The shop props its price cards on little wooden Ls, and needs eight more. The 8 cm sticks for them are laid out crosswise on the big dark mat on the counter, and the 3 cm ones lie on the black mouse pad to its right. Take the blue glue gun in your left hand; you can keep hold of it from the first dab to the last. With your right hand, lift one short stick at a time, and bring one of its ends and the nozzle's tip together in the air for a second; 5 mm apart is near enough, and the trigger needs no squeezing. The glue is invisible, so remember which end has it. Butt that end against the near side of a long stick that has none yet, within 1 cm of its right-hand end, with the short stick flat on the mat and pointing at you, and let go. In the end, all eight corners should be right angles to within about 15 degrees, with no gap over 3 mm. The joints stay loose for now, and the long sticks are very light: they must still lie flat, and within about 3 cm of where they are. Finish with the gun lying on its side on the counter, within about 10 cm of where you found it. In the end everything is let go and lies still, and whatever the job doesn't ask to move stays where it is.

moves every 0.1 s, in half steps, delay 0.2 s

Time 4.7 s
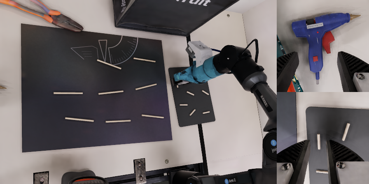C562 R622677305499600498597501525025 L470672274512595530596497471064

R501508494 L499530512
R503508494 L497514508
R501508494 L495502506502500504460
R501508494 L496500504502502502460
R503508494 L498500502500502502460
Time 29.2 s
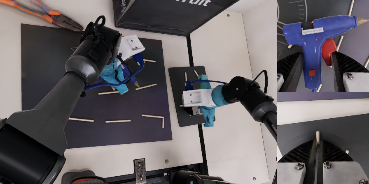C562 R631678286500600497492503600003 L556668300538592502551481416045

R500476500
R500446500
R500450500
R500458502
R500476502
R500482502
R502484504
R502484504
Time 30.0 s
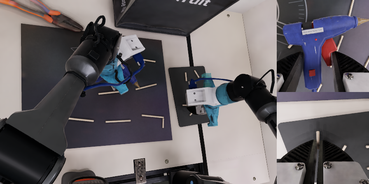C562 R631674286500600496492504600003 L556668300538592502551481416045

R500486504
R500492502
R500496500
hold
hold
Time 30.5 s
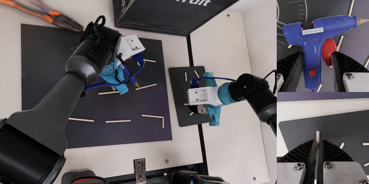C562 R631672286500600498492502600003 L556668300538592502551481416045

hold
R478496500502508504498
R458494497503518508498
R444492496507530513498
R438494493506540517498
R439496491506544519498
R440498495508546521498
